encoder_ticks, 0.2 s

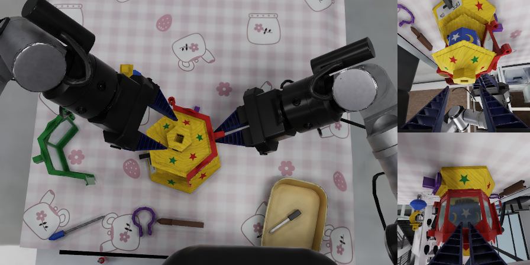R joints -40 -35 23 -85 -94 82 16, 340 -17 113, -17 75 -64, -97 -22 0, 11. L joints -62 65 -49 -99 116 74 -24, 330 76 192, -20 -58 -79, 95 -30 -1, 52. Camera 162 15 968, 21 1 -98, 3 -100 0
1595,1651,2313,1085,977,2983,2226,11,1347,2786,1494,921,3369,2884,1775,52

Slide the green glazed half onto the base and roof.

1595,1651,2313,1085,977,2983,2226,0,1346,2791,1498,922,3372,2888,1778,53
